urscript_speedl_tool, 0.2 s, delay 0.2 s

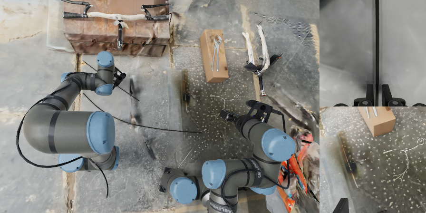R 432 713 125, 15 89 43, 95 -2 -30, 88. L -124 1111 386, 0 100 0, -57 0 -82, 13. Camera 1131, 16 97 20, 99 -16 0

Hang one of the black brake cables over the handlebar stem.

speedl(in_tool([0.000, 0.000, 0.000, 0.00, 0.00, 0.00]), a=5) # right
rq_move(0) # right
speedl(in_tool([0.000, -0.001, 0.012, 0.00, 0.00, 0.00]), a=5) # left
rq_move(218) # left
